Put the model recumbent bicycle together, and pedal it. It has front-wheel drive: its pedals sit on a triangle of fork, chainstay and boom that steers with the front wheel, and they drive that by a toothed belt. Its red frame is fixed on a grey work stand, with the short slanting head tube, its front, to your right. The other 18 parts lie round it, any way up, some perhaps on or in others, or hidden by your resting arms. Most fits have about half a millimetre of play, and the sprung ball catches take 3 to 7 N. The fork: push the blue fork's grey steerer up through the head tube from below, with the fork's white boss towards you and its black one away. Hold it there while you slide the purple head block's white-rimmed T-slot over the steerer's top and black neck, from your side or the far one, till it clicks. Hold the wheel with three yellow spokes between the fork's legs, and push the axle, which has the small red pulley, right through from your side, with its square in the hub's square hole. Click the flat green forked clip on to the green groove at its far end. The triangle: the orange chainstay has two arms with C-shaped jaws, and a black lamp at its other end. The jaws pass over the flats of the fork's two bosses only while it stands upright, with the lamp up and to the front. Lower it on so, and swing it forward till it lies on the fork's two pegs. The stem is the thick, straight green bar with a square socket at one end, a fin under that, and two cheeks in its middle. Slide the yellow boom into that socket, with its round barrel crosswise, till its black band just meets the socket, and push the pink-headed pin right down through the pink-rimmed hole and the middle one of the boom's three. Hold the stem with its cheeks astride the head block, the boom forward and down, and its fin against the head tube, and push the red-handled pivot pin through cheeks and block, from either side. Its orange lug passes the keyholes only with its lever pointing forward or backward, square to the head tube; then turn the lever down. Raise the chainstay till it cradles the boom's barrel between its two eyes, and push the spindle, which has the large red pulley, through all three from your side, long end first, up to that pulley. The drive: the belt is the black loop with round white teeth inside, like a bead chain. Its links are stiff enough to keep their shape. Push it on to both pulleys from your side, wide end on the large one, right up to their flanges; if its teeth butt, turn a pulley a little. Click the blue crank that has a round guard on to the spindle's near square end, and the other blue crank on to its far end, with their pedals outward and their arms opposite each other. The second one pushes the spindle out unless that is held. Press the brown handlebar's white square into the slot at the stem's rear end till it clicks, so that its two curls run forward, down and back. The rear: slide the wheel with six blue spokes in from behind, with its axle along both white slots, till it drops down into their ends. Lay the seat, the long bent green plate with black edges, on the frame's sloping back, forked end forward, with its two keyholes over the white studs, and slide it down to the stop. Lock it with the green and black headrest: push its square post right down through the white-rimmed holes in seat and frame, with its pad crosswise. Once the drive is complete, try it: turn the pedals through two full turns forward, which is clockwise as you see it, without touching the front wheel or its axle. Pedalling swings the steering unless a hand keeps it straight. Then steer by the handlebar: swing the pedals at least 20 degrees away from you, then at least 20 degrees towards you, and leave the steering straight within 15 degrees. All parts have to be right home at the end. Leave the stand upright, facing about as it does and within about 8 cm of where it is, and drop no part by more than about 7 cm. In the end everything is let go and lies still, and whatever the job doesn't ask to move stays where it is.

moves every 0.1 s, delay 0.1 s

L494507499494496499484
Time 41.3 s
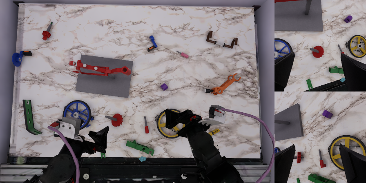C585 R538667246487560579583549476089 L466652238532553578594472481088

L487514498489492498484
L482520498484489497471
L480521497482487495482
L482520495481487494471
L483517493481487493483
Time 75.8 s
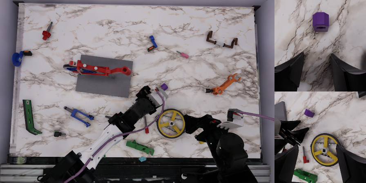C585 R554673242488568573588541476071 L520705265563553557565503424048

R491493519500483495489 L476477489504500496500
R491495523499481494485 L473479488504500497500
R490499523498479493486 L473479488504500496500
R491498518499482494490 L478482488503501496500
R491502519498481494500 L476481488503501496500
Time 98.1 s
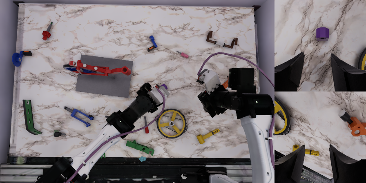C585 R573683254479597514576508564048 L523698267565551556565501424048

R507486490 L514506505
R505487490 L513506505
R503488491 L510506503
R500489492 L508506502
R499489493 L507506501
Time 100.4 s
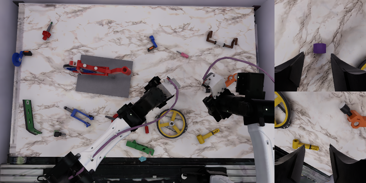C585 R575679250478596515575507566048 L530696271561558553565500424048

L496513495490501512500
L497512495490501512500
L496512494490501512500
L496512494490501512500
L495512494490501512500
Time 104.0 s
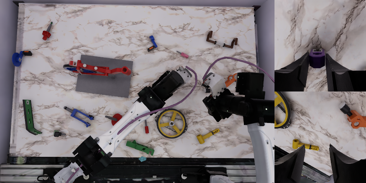C585 R575679250478596515575507566048 L534705274544582537565500424028

L500501500500499500473
L500500500500499500473
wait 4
R506491501505506501500 L500485500
R513483502509511502500 L499470500
R518475502513516503500 L512471492502506497490
R519468502517519503500 L526474484504512492490
R517464503520519503500 L536484475505518490490
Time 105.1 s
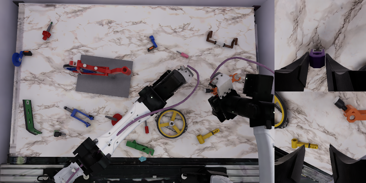C585 R580676250479596521581505559048 L534702274543582537564501423028

R516465504520519503500 L544484471506522488490
R517467505519519504500 L548476472508523485490
R518468506519519504500 L551471475508524482490
R518468507519519504500 L549472475508524482490
R517466507520519504500 L549472474508525482490
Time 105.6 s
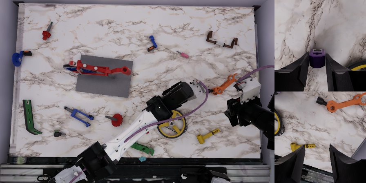C585 R589664249486588545593497536048 L549705262558576527544499410028

R510473507516514503500 L538473482507519485490
R510475507515513503500 L535475484507518486490
R509477507514512502500 L532479486506516487490
R511478507514512502500 L530482486506516488490
R509480507512509501500 L525485489504513490490
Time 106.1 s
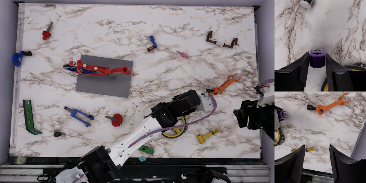C585 R594658249492582557598496520048 L560701255571568519526500404028

R507480507512508501500 L523488489504512491490
R506481507511507501500 L521490491503511491490
R506481507511507501500 L521487493504510491490
R506481506511506500500 L521484493504510490490
R505481506511506500500 L521483493504509491490
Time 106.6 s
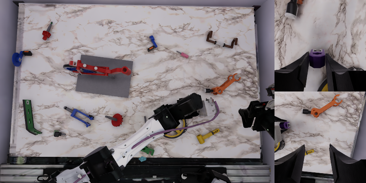C585 R596655250496578562599496512048 L564702251575565514518500402028

R505482507511505500500 L521483494504509491490
R505482507511505500500 L520483494504509491490
R505483506511505500500 L520482495504509491490
R503485506509504499500 L517481497503507491490
R502486506508503499500 L515480499503506492490
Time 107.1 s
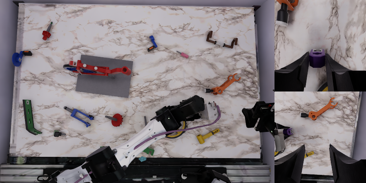C585 R598652250499575566600496507048 L567703249577563510512501401028

R501488506507502499500 L513480500503505492490
R502488506507502499500 L512480500503505493490
R502488506507501499500 L511481500503504493490
R501488506507501499500 L511481500503504493490
R501489505507501499500 L510483500502504494490
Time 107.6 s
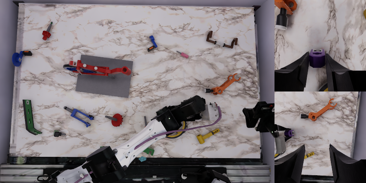C585 R598652250499575567600496506048 L568702248578561509510501401028

R501491504505501499500 L508486500502503495490
R500496502503501499500 L505489500501502497490
L501497500
R500503500
R500503499 L498501501
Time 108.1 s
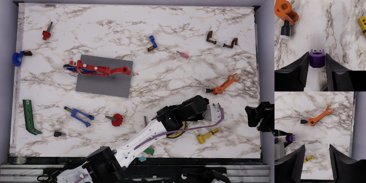C585 R598649251501570571600495504048 L571698248582557507507502400028

L498501501
L498501501
L498501501
R501502499
R501502499 L498501501
L498501500
L498501500
L498501501
hold
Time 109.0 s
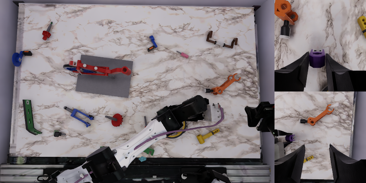C585 R598649251501571571600494504048 L571698248582557507507502400028

hold
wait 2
L500509501501499500490
L500519501
L500522501
L499526501
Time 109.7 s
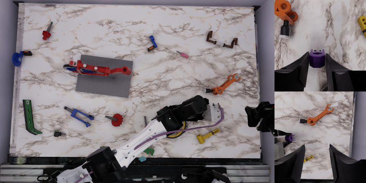C585 R598649251501571571600494504048 L571698248582557507507503400028

L499524501
L498521501
L498519501501499501516
L498517500501499501516
L498516500501499501515
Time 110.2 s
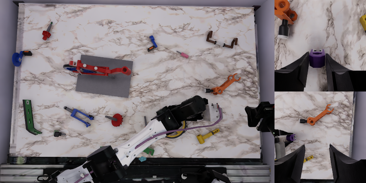C585 R598649251501571571600494504048 L571700249583556507507503400034

L497516500
L497515499
L498511499
L499507499
L494501498
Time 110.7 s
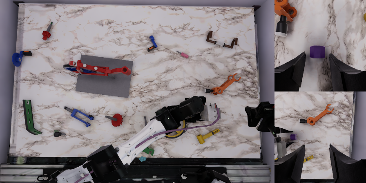C585 R598649251501571571600494504048 L571704249582556509508504400043

L489496497
L477485496
L469467497
L470466497
R491513499496499500500 L471461495
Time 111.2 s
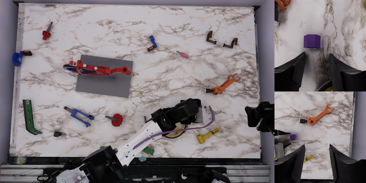C585 R598649251501571571600494504048 L563707246580560508508503400043

R483525498491499500500 L475457494501501497500
R480528498490499499500 L476460491500501497500
R477529499490500498500 L475455488501502496500
R478532499489502498500 L471453487501501495500
R481530499490503498500 L471457487501501495500
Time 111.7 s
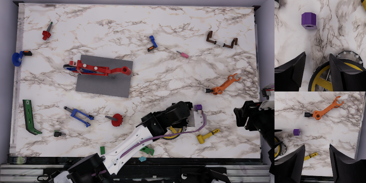C585 R590659249499579561600495508048 L553702242578562508508503400043

R481531501490503498500 L470454487501501494500
R481531502490504497500 L471453487502502494500
R483528503492504497500 L473458488501502495500
R480530504492503497495 L471457486501502495500
R480531504492504497495 L469458484501502495500
